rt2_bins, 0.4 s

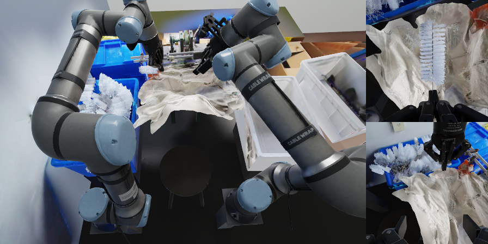R 432 -111 469, 20 54 -82, 94 -34 0, 88. L 536 40 369, -5 -21 -98, 96 -29 2, 3. Camera -174 -28 994, 55 -2 -83, -5 -100 -1

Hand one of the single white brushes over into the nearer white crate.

0 128 128 128 128 128 128 0 95 97 151 124 131 122 255
